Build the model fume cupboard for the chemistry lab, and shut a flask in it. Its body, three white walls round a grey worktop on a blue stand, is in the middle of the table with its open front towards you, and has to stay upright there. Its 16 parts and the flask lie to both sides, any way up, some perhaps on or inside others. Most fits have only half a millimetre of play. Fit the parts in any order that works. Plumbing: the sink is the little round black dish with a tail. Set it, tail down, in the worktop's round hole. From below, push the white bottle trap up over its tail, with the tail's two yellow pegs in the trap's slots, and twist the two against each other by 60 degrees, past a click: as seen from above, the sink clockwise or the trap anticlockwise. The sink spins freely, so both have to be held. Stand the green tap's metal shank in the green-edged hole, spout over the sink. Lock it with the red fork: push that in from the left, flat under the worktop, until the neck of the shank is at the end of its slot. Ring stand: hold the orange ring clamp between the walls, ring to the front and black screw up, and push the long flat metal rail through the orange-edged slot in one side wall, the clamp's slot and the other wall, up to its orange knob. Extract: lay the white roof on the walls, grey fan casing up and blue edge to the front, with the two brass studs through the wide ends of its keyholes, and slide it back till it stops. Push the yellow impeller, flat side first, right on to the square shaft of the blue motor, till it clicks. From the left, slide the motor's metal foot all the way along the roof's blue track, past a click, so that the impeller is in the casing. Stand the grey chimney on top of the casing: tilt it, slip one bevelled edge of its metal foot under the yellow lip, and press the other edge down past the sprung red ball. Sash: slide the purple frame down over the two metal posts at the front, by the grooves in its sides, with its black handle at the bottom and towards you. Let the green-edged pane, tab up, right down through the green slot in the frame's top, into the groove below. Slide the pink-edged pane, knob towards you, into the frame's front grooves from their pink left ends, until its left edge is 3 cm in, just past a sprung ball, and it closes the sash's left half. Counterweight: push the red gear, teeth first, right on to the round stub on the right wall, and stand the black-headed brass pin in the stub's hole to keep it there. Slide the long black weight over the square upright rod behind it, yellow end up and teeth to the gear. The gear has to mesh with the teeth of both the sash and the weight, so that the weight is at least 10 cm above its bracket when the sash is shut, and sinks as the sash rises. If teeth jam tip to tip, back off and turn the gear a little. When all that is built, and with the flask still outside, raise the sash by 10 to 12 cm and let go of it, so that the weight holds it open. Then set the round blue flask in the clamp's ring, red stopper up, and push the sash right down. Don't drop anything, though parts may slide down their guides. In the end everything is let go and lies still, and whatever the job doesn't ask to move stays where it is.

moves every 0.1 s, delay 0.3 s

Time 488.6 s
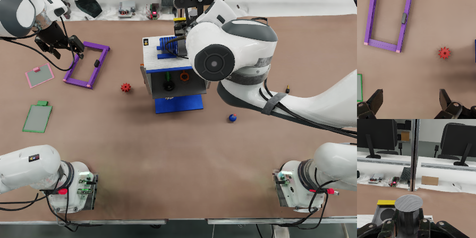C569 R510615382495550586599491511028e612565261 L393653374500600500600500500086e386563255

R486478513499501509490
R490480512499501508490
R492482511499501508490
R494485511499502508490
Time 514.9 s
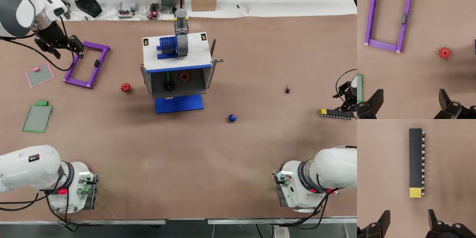C569 R691706346501600508489508401060e646562266 L392652375500600500600500500084e386563255

R509523493492499500500
R509523493492498501500
R508523493492498501500
R507522492492498500500
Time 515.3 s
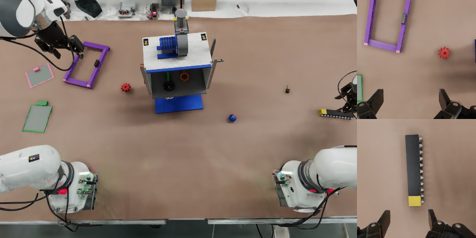C569 R695708346500600506485506401060e647562272 L393652374500600500600500500084e386563255

R504521492492497500500
R501519492492497500500
R499518493493497500500
R498518493493496500500
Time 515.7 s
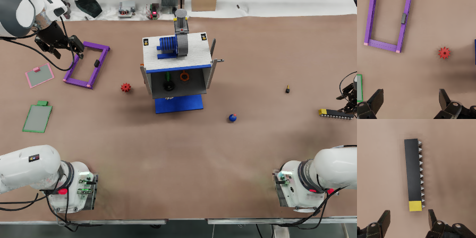C569 R698709346500600505484505402060e648562275 L393652374500600500600500500084e386563255

R498518492493496500500
R498517493493497500500
R498514495494498500500
R498510497496498500500
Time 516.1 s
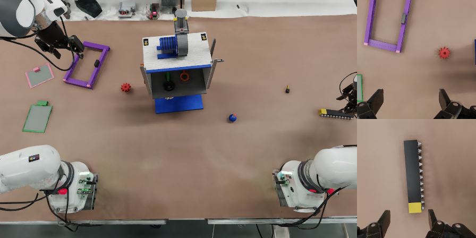C569 R698710346500600504484504401060e648563276 L393652374500600500600500500084e386563255

R499505498
hold
R500497498
R499495499
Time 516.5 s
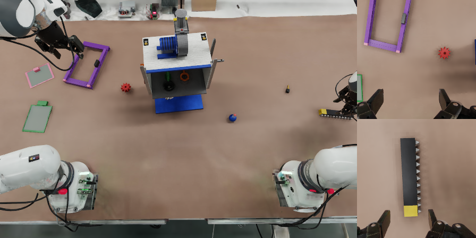C569 R698715345500600499487499401060e648564281 L393652374500600500600500500084e386563255

R499495499
R499496498
R499496498
R498496499
R497496499
R497496499
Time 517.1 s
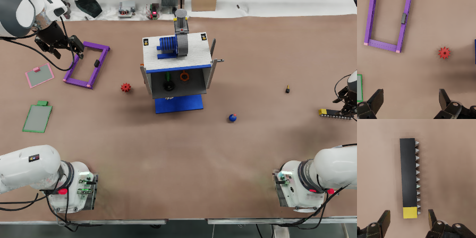C569 R698715344500600498487498401060e649564283 L393652374500600500600500500084e386563255

R497497499
R497499498
R498501498
R499502498
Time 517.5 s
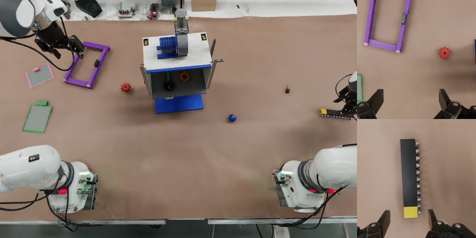C569 R698714345500600499486499401060e648564282 L393652374500600500600500500084e386563255

hold
hold
hold
hold
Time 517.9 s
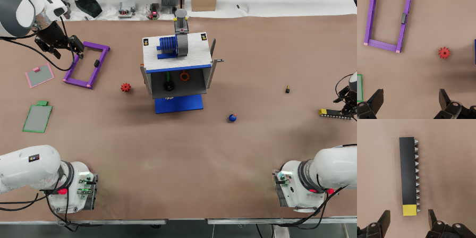C569 R697714344499600499487499401060e648563281 L393652374500600500600500500084e386563255

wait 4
R502512500
R502523499
R501524499
R502531498
R502533500
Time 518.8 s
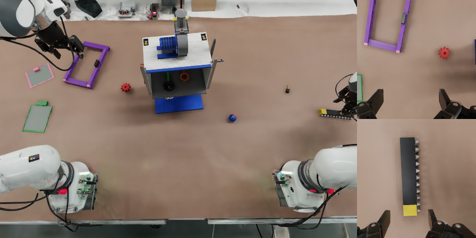C569 R697715344499600501487501401060e648564282 L393652374500600500600500500084e386563255

R502532501
R502531501
R503524501
R504520502
